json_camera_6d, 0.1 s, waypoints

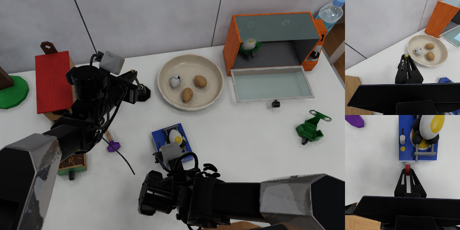R 5 153 634, -17 -10 98, 95 -29 14, 12. L -107 -110 664, 42 -58 70, 89 40 -21, 6. Camera 673, 0 -45 -89
{"right": {"position": [0.005, 0.153, 0.634], "rotation": [-0.275, -0.950, -0.147, 0.946, -0.294, 0.135], "gripper": 0.012}, "left": {"position": [-0.107, -0.110, 0.664], "rotation": [0.154, -0.713, -0.684, 0.893, 0.397, -0.212], "gripper": 0.006}}

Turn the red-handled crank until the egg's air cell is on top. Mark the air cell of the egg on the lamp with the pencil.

{"right": {"position": [0.002, 0.149, 0.622], "rotation": [-0.278, -0.948, -0.158, 0.942, -0.301, 0.149], "gripper": 0.006}, "left": {"position": [-0.107, -0.110, 0.665], "rotation": [0.151, -0.719, -0.678, 0.895, 0.391, -0.216], "gripper": 0.000}}
